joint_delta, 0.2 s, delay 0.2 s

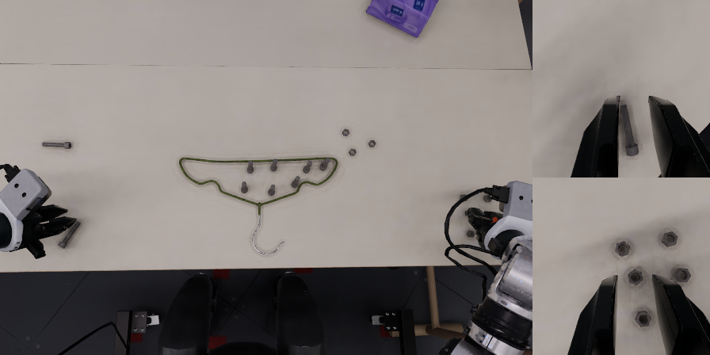R joints -26 -45 -18 15 3 70 39, 325 -364 44, 58 -3 -82, -7 -100 -1, 25. L joints 18 97 -12 12 -66 10 -51, 208 333 60, 38 -41 -83, -54 -83 16, 21. Camera 151 24 719, 26 -1 -97, 15 -99 5

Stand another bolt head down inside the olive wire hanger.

R500500500500500500500501 L091395288601835745232501
